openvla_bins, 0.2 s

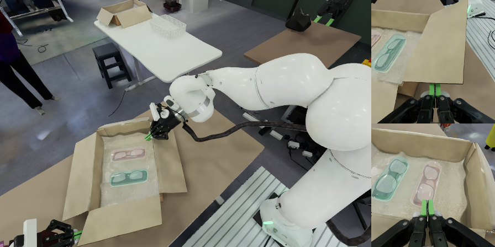R -165 63 770, -77 60 22, -40 -72 56, 0. L -318 343 533, 72 7 69, 45 71 -54, 0. Camera 752, 0 -61 -79

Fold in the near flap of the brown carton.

128 128 128 128 128 128 0 126 105 120 128 128 128 0
